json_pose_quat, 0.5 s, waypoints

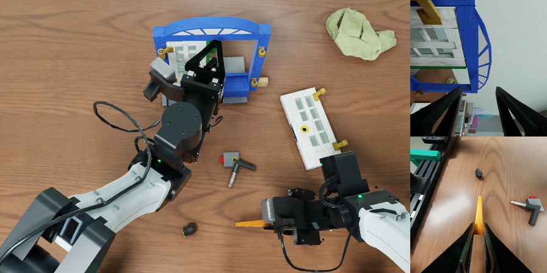R 163 -92 52, -2 72 -69, 100 5 2, 14. L 422 19 250, 95 -30 1, -1 -1 100, 56. Camera 34 36 901, 34 0 -94, 0 -100 0
{"right": {"position": [0.163, -0.092, 0.052], "rotation": [0.277, -0.631, -0.668, -0.280], "gripper": 0.014}, "left": {"position": [0.422, 0.019, 0.250], "rotation": [0.571, 0.570, 0.413, 0.423], "gripper": 0.056}}

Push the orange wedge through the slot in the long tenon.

{"right": {"position": [0.194, -0.098, 0.078], "rotation": [0.201, -0.708, -0.617, -0.277], "gripper": 0.000}, "left": {"position": [0.423, 0.019, 0.251], "rotation": [0.568, 0.572, 0.413, 0.423]}}
